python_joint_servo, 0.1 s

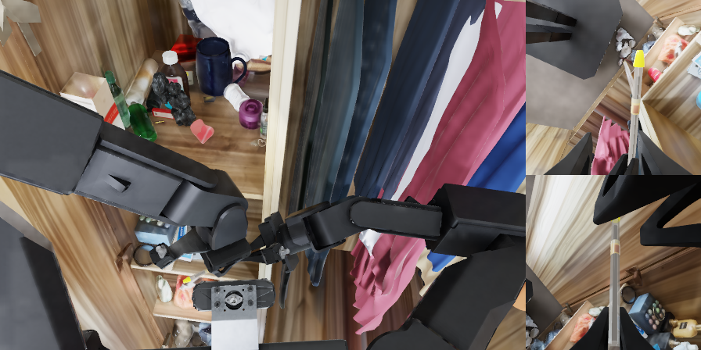R joints -84 48 85 -128 -47 30 16, 263 -10 359, -5 87 -49, 73 37 58, 7. L joints -36 -170 61 127 -30 -19 56, 227 35 396, -6 9 -99, 88 47 -1, 33. Camera -85 -9 977, 66 -6 -75, -5 -100 3
right.servo_j([-1.469, 0.836, 1.492, -2.242, -0.826, 0.529, 0.281])
right.gripper.move(0.007)
left.servo_j([-0.620, -2.965, 1.071, 2.223, -0.531, -0.336, 0.971])
left.gripper.move(0.033)

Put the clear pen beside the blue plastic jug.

right.servo_j([-1.375, 0.846, 1.520, -2.290, -0.776, 0.412, 0.326])
right.gripper.move(0.000)
left.gripper.move(0.034)
